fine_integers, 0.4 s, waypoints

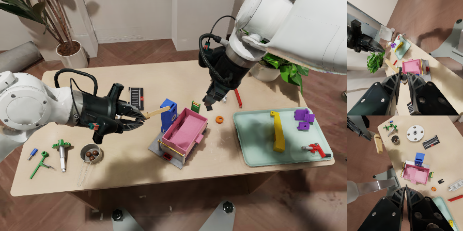R 432 -96 327, -7 34 -94, 92 -35 -20, 0. L 384 89 327, 18 -73 -66, -60 45 -66, 12. Camera 83 16 816, 53 -2 -85, -5 -100 0
43235,-9594,32669,-23373,-15573,-1827,0,38446,8949,32675,9939,-25851,12438,1248

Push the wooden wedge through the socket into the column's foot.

46157,-5881,29918,-22931,-16732,-2177,0,40429,13218,30572,11820,-24527,11990,0
